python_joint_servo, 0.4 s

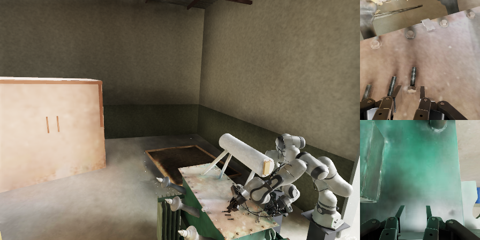R joints 58 30 3 -148 -123 110 -4, 385 61 -60, 93 9 -35, -10 100 0, 35. L joints 8 39 -21 -106 67 178 -48, 714 5 28, 56 -26 -79, -41 -91 0, 32. Camera 1491 1113 1097, -31 -92 -26, -95 32 0
right.servo_j([1.018, 0.521, 0.046, -2.580, -2.150, 1.918, -0.072])
right.gripper.move(0.035)
left.servo_j([0.138, 0.683, -0.373, -1.848, 1.173, 3.105, -0.840])
left.gripper.move(0.032)

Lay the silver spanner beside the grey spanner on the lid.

right.gripper.move(0.036)
left.servo_j([0.334, 0.533, -0.675, -1.934, 0.755, 2.642, -0.633])
